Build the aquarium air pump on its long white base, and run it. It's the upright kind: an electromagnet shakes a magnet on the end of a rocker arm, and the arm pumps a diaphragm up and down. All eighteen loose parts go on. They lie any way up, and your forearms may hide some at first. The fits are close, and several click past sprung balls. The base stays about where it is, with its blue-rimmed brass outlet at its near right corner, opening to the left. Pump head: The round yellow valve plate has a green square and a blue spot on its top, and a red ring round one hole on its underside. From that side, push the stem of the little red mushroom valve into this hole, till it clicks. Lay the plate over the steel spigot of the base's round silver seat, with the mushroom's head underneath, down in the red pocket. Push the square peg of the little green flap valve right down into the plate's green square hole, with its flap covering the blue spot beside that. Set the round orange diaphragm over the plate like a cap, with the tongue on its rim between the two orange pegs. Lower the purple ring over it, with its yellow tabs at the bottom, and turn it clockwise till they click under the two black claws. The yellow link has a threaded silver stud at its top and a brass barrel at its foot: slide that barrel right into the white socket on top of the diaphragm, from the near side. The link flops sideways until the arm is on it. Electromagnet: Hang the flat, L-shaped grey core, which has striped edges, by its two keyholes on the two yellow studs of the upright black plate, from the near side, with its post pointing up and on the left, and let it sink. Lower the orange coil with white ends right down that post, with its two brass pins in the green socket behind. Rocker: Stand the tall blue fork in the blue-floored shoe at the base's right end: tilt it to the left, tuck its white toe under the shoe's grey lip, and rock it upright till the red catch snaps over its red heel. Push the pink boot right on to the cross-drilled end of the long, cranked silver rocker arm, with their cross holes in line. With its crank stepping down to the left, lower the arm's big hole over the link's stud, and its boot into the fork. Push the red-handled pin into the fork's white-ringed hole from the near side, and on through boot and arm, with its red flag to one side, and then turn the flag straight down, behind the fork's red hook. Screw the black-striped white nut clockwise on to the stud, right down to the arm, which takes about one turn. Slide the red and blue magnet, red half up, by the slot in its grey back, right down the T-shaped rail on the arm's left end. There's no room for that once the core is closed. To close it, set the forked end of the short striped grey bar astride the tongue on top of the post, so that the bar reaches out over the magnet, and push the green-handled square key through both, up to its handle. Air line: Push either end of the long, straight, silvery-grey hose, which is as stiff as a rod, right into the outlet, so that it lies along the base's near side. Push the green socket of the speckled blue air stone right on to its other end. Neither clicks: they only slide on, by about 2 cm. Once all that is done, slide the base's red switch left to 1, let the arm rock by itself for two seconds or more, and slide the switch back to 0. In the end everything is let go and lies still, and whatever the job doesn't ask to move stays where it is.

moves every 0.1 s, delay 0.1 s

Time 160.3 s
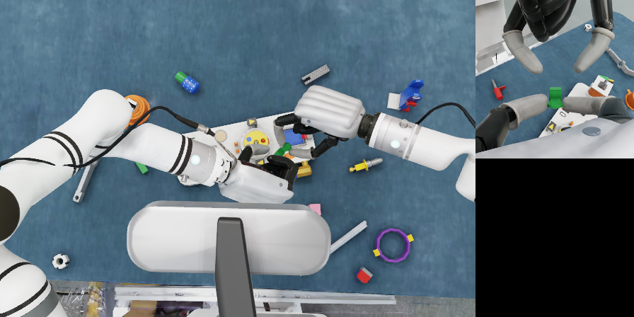C581 R521713286437557448428483568014e603640247 L515709282531580552572517432032e432627254

L502510503
L501510503
L501509503
L502508503
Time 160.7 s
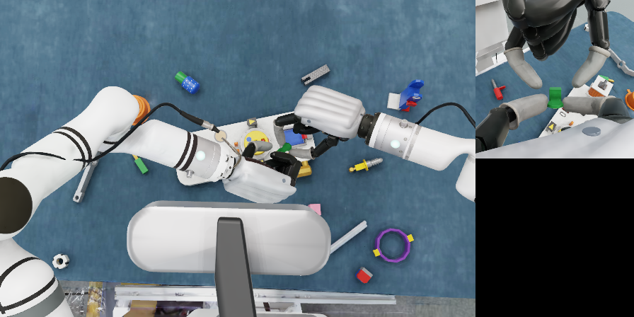C581 R521713286437557448428483568014e603640247 L516713283531580552572516432032e434629256

L501504501
L501504501
L500506501
L500507501
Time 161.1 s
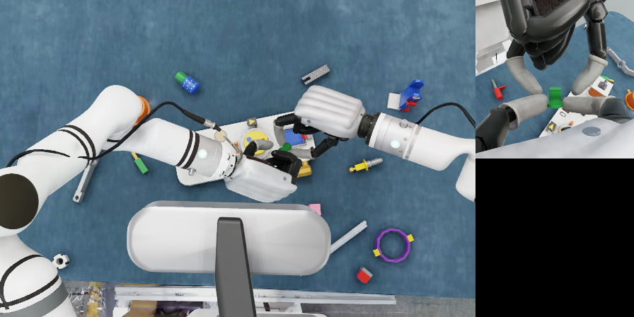C581 R521713286437557448428483568014e603640247 L517715284531580552572516432032e434631257

L500504501
hold
hold
hold
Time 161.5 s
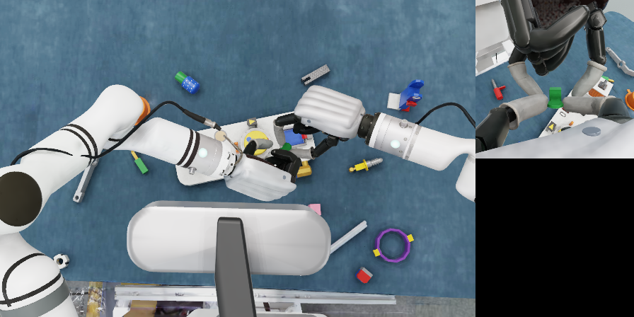C581 R521713286437557448428483568014e603640247 L517716285531580552572516432032e435632258

hold
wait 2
L500500499500500501469
L500500499500500501469
L500500500500500500492
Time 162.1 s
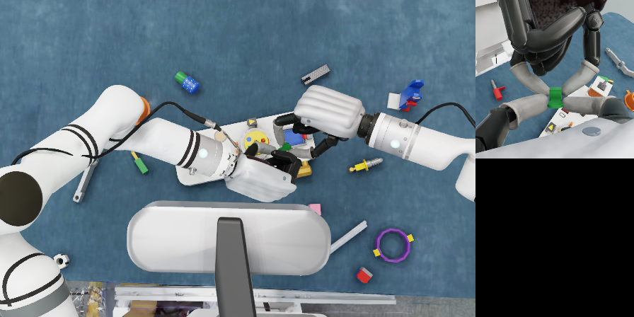C581 R520713286437557448428483568014e603640247 L517716284531580551571517432012e435632258

L500500501500500500493
L500500501500500500493
hold
hold
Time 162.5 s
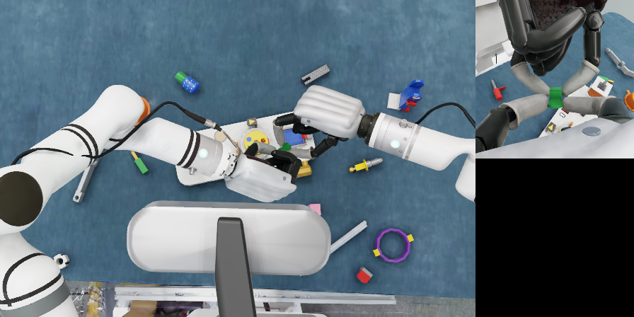C581 R520713286437557448428483568014e603640247 L517716284531580551571516432012e435632258

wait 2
R501501500500500500520
R501501500500500500520
R501501500500500500515
R499499500500500500505
R499498500
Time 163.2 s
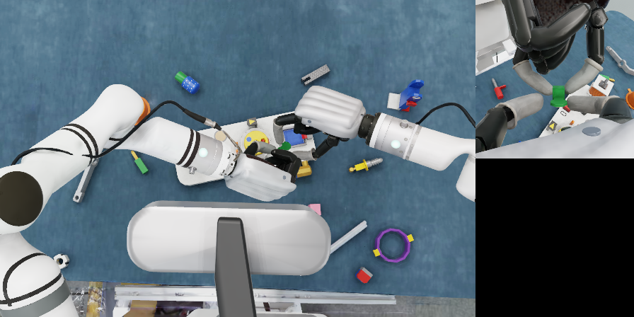C581 R521714286437558448428484568024e603640247 L517716285531580552571517432011e435632258

R499498500
R499498500
R499498500
hold
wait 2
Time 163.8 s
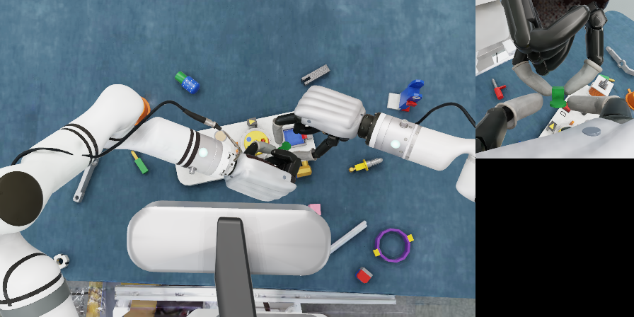C581 R521713286437558448428483568024e603639247 L517716285531580552571517432011e435632258

hold
R506487504
R512474507
R525476507502502500500
R534486504502504499500
R530495502501504499500
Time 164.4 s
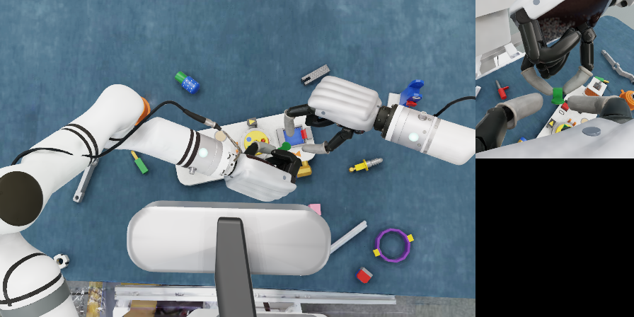C581 R529705288435557450430483570024e605633243 L517716285531580551571516432011e435632258

R529498499501504500500
R534502497501506500500
R538505498501507499500
R536503497501507500500
